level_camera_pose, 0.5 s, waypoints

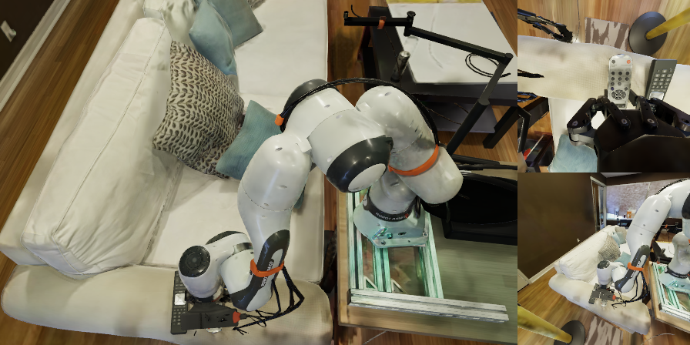R -129 1101 290, 2 100 1, -100 2 -6, 47. Camera 1486, 0 83 56, 100 0 0
R468775322502600501400502494047

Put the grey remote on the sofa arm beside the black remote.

R465774322500600500400500495006
